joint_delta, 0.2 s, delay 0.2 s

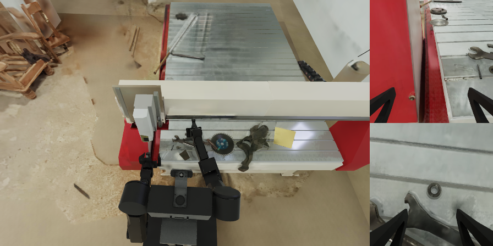R joints -33 -4 21 -72 -6 -11 70, 581 -55 73, 55 11 -83, 18 -98 -1, 65. L joints -16 -4 2 115 5 -1 -29, 372 226 79, 94 -1 -35, -1 -100 0, 99. Camera -187 -18 1351, 55 2 -83, 5 -100 1

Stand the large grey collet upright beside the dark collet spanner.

R469497497594487513434501 L498498502501503499501500
